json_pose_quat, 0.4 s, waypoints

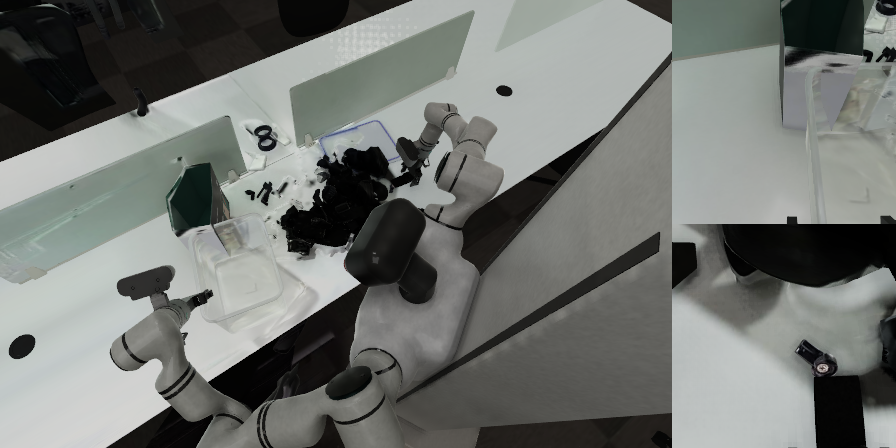R 165 -597 23, 14 4 -99, 79 -61 9, 64. L 454 180 269, 37 -38 -85, -69 -73 3, 64. Camera 16 275 1115, 23 -45 -86, -89 -46 0
{"right": {"position": [0.165, -0.597, 0.023], "rotation": [0.013, 0.893, 0.443, 0.072], "gripper": 0.064}, "left": {"position": [0.454, 0.180, 0.269], "rotation": [0.115, 0.894, -0.352, 0.251], "gripper": 0.064}}

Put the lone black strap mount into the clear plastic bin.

{"right": {"position": [0.166, -0.596, 0.013], "rotation": [0.013, 0.894, 0.443, 0.074]}}
